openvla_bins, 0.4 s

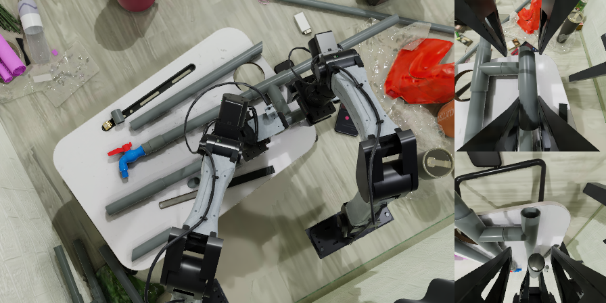R 172 -97 1239, -33 33 89, 47 87 -15, 61. L 92 -46 1228, 56 -15 81, 44 88 -15, 25. Camera 1285, 0 -14 -99

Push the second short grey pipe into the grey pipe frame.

128 128 128 128 128 129 160 139 122 129 128 128 127 0
